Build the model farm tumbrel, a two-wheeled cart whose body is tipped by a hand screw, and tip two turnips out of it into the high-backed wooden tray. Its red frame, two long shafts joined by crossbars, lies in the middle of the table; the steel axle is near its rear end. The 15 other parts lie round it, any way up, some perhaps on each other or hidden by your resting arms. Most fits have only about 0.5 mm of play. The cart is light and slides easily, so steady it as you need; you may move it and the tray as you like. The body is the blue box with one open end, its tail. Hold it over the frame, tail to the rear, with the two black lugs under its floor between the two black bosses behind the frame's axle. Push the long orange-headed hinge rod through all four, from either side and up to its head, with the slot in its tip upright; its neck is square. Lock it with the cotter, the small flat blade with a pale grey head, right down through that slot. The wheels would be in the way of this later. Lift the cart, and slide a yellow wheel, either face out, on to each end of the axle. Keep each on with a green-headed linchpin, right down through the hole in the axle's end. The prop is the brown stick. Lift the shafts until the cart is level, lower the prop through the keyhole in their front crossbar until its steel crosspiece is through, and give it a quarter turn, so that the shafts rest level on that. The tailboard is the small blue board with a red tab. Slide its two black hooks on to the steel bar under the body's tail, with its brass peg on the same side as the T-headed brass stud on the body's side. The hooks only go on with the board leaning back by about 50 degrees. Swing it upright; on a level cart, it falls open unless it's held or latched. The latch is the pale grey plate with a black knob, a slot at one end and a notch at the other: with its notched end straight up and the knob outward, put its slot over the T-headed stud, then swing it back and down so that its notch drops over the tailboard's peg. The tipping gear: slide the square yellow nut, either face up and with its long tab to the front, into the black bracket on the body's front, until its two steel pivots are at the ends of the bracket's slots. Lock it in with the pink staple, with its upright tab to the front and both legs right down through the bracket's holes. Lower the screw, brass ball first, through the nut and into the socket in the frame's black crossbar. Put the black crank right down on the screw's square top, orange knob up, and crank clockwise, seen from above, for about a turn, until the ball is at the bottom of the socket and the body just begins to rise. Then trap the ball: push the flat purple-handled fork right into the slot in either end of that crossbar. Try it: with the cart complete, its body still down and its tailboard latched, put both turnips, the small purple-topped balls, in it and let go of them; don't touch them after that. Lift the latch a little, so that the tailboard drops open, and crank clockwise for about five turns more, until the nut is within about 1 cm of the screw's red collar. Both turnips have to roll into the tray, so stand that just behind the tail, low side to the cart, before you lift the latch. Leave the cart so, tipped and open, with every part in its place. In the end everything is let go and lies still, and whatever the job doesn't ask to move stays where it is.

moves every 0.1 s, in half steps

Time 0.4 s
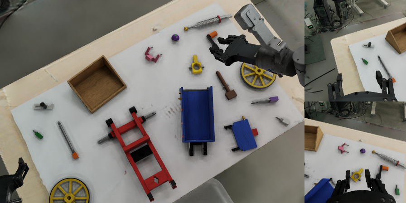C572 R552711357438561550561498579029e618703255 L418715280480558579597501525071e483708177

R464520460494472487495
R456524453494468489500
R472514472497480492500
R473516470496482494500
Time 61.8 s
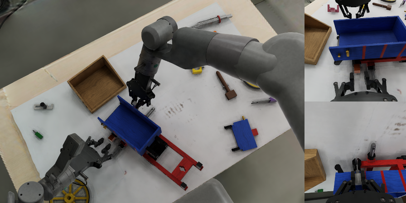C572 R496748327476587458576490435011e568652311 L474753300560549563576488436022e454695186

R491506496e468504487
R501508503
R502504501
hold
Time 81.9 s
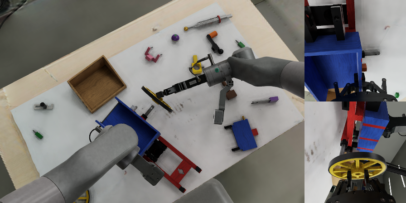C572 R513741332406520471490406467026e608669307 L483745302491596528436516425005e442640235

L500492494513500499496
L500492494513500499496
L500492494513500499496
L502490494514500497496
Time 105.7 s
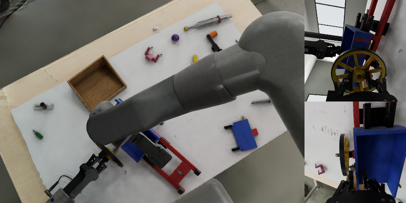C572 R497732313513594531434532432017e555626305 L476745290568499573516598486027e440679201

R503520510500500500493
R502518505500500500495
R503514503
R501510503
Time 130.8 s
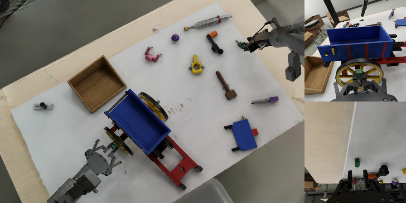C572 R586752381467587537426500433023e635640304 L482740295562525575570527434010e441681180

L501510498
L501510498
L501512498
L501514498
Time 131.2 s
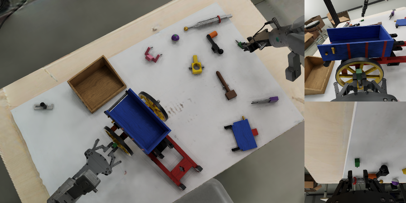C572 R586752381467587537426500433023e635640304 L482740296562524575570527434010e442682181

L500500500500500500491
L500500500
hold
hold
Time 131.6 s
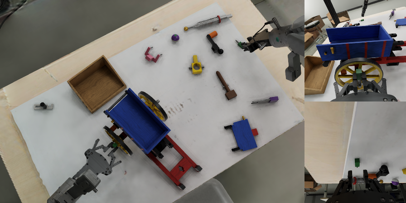C572 R586752381467587537426500433023e635640304 L482741296562524575570527434010e442682181

L500498500
L500494500
L501494498
L500496500497502501491
L497502501
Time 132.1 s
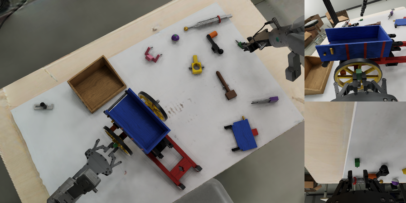C572 R586752381467587537426500433023e635640304 L482740296562525574569526433010e441681181

L497504503
L497508501
L499506502
L499508502
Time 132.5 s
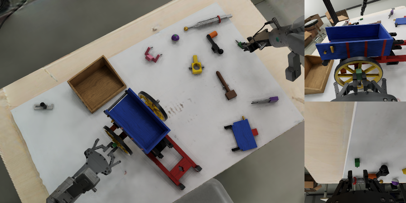C572 R586752381467587537426500433023e635640304 L482742296562525574569526433010e442682182

L499508502
L499508502
L499508502
L499508502
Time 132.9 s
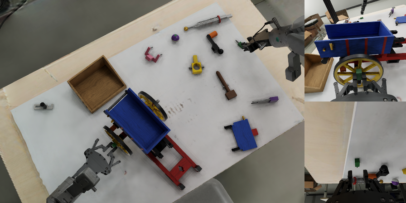C572 R586752381467587537426500433023e635640304 L481743296562525574569526433010e442683183

L499508502
L499508502
L499508502
L500504500
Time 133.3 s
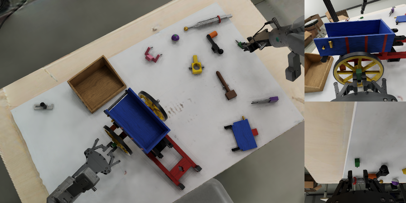C572 R586752381467587537426500433023e635640304 L481744297562525574569526433010e443683183

L500504500
L500504500
L501504498
L501504498
L501504498
L501504498
L501504498
L501504498
R497510501502502501500 L501504498500500500514
R494518504502504501500 L501504498500500500508
R494524504 L500500496500500500505
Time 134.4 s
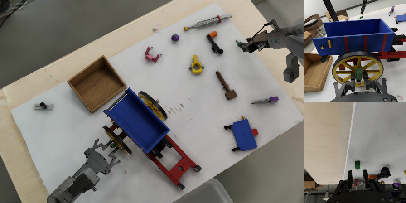C572 R586754382468587538424500435023e634641304 L481745297562525574569527433018e443683183

R493522506 L496492494
R494522504500500500494 L491484490
R494520504500500500494 L486478486
R495516502 L482474480
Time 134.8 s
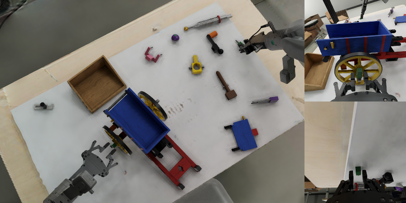C572 R585758383468587538424500435018e631643306 L479742294562525574569527433018e441681181

R495512502 L481470477
R495508502 L488480487
R496506500 L495492496
R497502501500500500482
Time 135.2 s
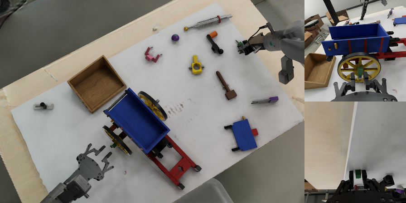C572 R585760383468587538424500435014e630644306 L477739292562525574569527433018e440679178

R497502501500500500482
R497500501500500500491
R496500500500500500491
R496500500500500500490
R496494500
R496488500
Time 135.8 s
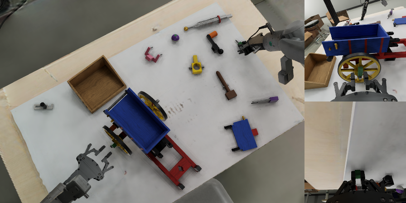C572 R584759383468587538424500435010e630644306 L477739292562525574569527433018e440679178

R499478502
R501474503
R499480504
R499482504
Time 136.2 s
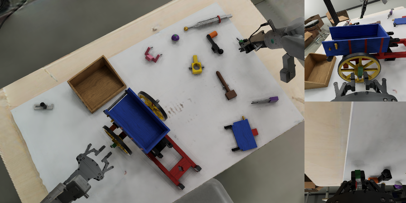C572 R584755383468587538424500435010e632642305 L477739292562525574569527433018e440679178

R499484502
R499484504
R499484504
R499484504
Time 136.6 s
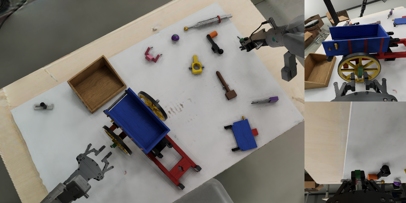C572 R584753383468587538424500435010e633641305 L477739292562525574569527433018e440679178

R499484502
R499488502
R499494504
hold
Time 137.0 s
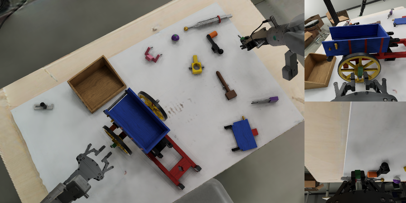C572 R584751383468587538424500435010e634640304 L477739292562525574569527433018e440678178

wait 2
R494494498494502504490 L511482500
R490490494490506509490 L522466500498502499500
R484484491487510512490 L534454501497504501500
R481482488484510513490 L544448502497506503500
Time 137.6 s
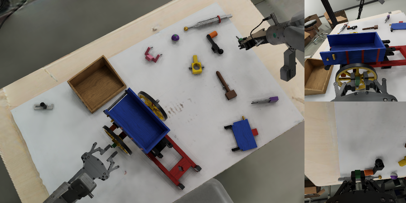C572 R582749380464588532421489439010e634640304 L483732292564527572568525431018e438676176

R486484492489508511490 L535456503499506504500
R485486490487510510490 L539464505497506503500
R479486483482512512490 L552466504492508503500
R474482483482510512490 L562460505494510504500
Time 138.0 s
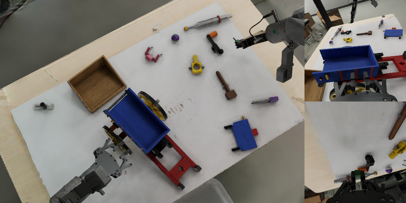C572 R578746377459588525418476448010e634640304 L493725292567531568564523427018e437673176

R471484480482510512490 L565470504493512506500
R468484479482512512490 L570478502491512505500
R468484479480510512490 L572480503491512505500
R465484475481510510490 L574486504491514505500
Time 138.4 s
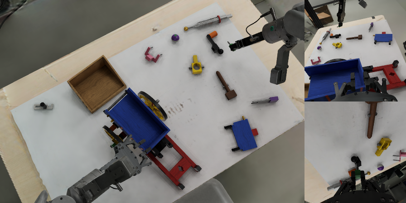C572 R572743372453587516417462460010e634639304 L507721292570539560557520420018e437674181

R465486475481510510490 L574492504491514505500
R464486473481510510490 L574494504491514505500e514528540
R464488473481510510490 L574500504491514505500e517530543
R461488469479510509490 L573504505490512503500
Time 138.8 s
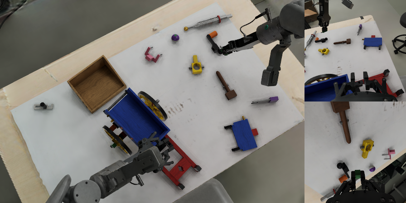C572 R565740367447585507417451473010e633639305 L522722292574546549548516414018e440679189

R461490469477510508490 L572508503490512504500
R459490467478508506490 L569514506491512505500
R461492467478510506490e495512502 L569520506491514505500
R459492469480510507490e495514502 L567522505491512505500
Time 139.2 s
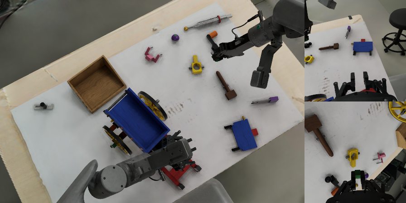C572 R556738360443582498418443489010e631640306 L536725293577551539539510409018e444684200

R459494467478508506490 L564526506491510505500
R458494464476508506490 L565532504491510505500
R459494467478508506490 L563534504491510505500
R462496466479508505490 L559538504492510503500
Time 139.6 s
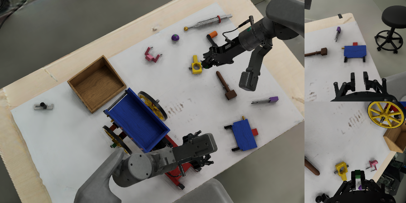C572 R548736354438578489421438504010e629642308 L550732293578556530532506406018e451688210

R462498466477508504490 L556542505494510504500
R460498465477508504490 L556544505494508504500
R463500468476508501490 L552548505494506504500e548522532
R463500468476506501490 L548554504494506504500
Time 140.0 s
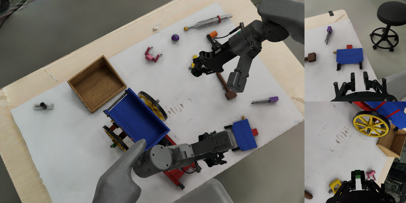C572 R539735347435573480424439521010e625643310 L560741294577559523527503404018e459691218

R463500468478506502490 L549556502495506502500
R457502461471508502490 L544558502
R450504459465510501490 L539562500497502501500
R448506458464508499490e466530510 L522540500
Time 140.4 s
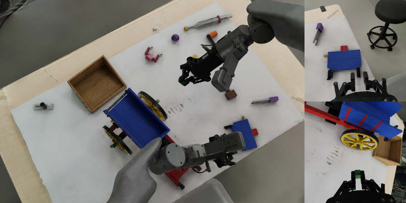C572 R530734339432566468427444539010e618645312 L569752294578560520524501403018e467695222

R453508460466508499490e467534506 L506514500
R471506476480506501490
R478510479479504498490
R470506477473506498490
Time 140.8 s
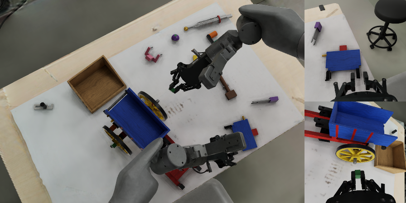C572 R523734334430559459429453553010e613649313 L569752294578560520524501403018e468695222

R475510477479504498490
R481510484482504497490
R484510487480502496490
R482510486484502498490
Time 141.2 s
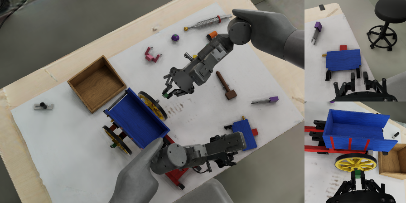C572 R518736331430554453430463561010e607653314 L569753294578560520525501403018e468695222

R485508490487502499490e486526497
R490506492490502498490e491522496
R490506494488502497490
R490506492488502497490
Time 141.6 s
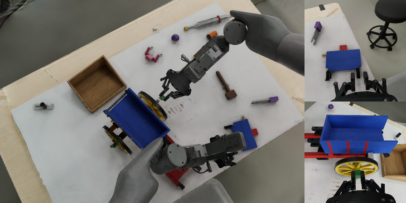C572 R516736329430550449431469565010e604657313 L569753294578560520525501403018e468695222

R488508493487502499490
R492508493487500499490
R495506496494500498490
R496504499
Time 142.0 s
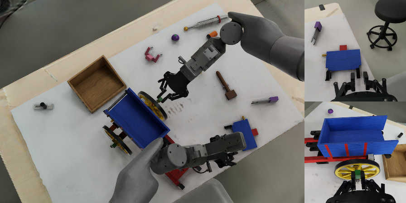C572 R515738328430548447431474567010e601660313 L569753294578560520525501403018e468695222

R498500499
hold
hold
R499502497
R497504497
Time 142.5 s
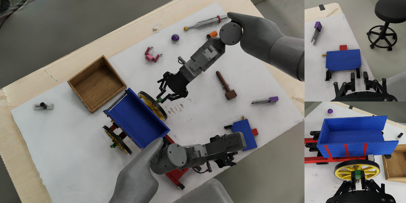C572 R514738328430548447431474567010e601660313 L569753294578560520525501403018e468695222

R497506497
R498508499
R498510499
R498508499
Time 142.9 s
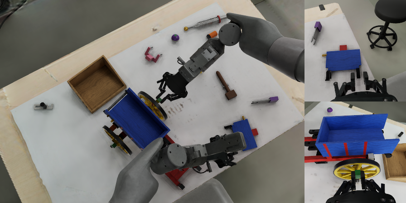C572 R514739328430548447431474567010e600661313 L569753294578560520525501403018e468695222

R498508499
R498508499
R498510499
R497510501
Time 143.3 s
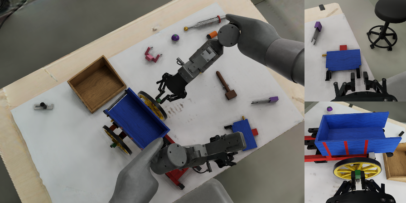C572 R514740328430548447431474567010e598662312 L569753294578560520525501403018e468695222

R497510501
R497510501
R500510500
R500510500
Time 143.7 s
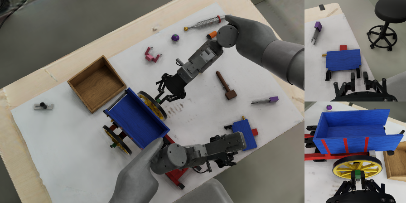C572 R513742329430548447431474567010e597664312 L569753294578560520525501403018e468695222

R498508499
R498506499
hold
hold
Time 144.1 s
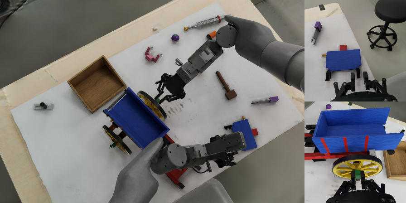C572 R513743329430548447431474567010e596664311 L569753294578560520525501403018e469695222

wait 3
R501502498500500500514 L506506502
R501502498500500500508 L511514504
R506498502500500500505 L514520501
R508494507 L515524500
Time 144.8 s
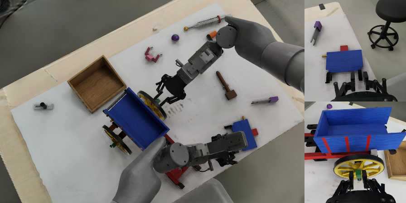C572 R514743328430548447430474567018e596665311 L571755296577560520525501403018e471695223

R514488514 L513522499
R519484518 L513520499
R525478525 L510516497
R528476528 L508512497
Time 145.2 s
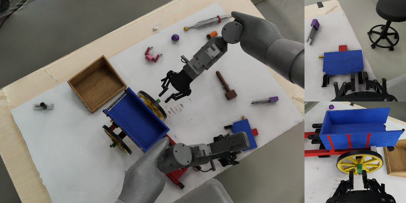C572 R518741331431548446430474567018e598664312 L573759296577560520525501403018e473696224

R517482522 L505508498
R504492512 L505506498
R498494506 L503504497499500502482
R499496504 L503504497499500502482
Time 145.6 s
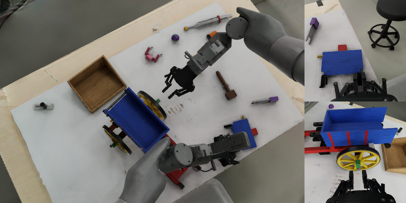C572 R520739333430548447431474567018e598663312 L573760296577561520525501403009e474696224

R499496504 L503500497498500499492
R499496504 L501500496498500499493
R497496503 L501500498500500500493
R497496501
R497496501 L501494498
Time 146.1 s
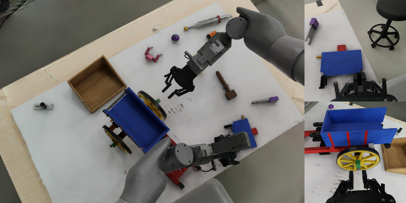C572 R519739333430548447431474567018e598663312 L573760296577561520524501403008e474696225

R499496502 L501488496
R499496504 L501480498
R500496504 L499474502
R500496504 L499480502
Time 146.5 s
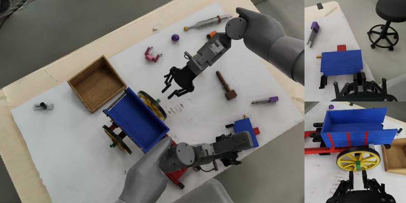C572 R519739333430548447431474567018e598663312 L574756296577561520524501403008e473696224

R500496504 L498484499
R500496504 L498484499
R500496504 L499484502
R500496504 L500484500
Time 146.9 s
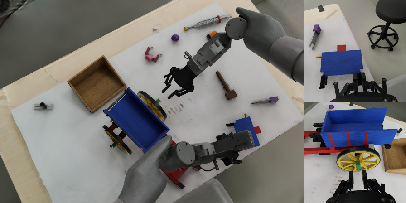C572 R519739333430548447431474567018e598663312 L574753296577561520524501403008e472695224

R500496504 L498486499
L498486499
L498488499
L500492500
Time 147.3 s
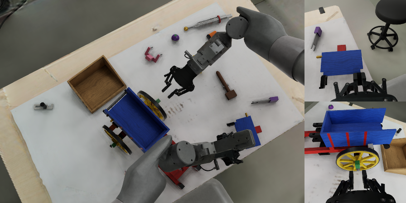C572 R519739333430548447431474567018e599663312 L574751296577561520524501403008e471695224

hold
hold
hold
R500500500500500500515 L496492500505500498493
R500500500500500500515 L491488501512502496493
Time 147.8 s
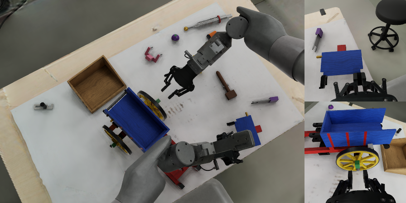C572 R519739333430548447431474567026e599663312 L573750296577559522524504403008e470695223

R500500500500500500510 L485484500521502495493
L481480499527500498493
L474476494531500497493
L472472495534502496493
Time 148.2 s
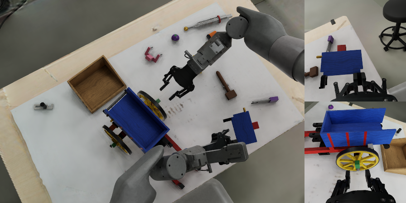C572 R519739333430548447431474567032e599663312 L568745297579552534524525406008e464695218

L465474495535502499493
L463472496535500499493
L459472495535498499493
L458472496534498501493
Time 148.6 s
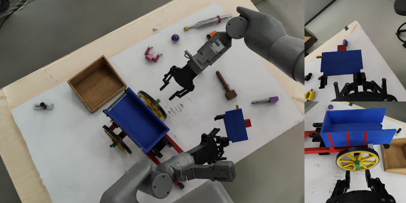C572 R519739333430548447431474567032e599663312 L560738298579540547524550417008e456693210

L457472496533498503493
L454470497533496503493
L451472493533496503493
L450472495533496503493
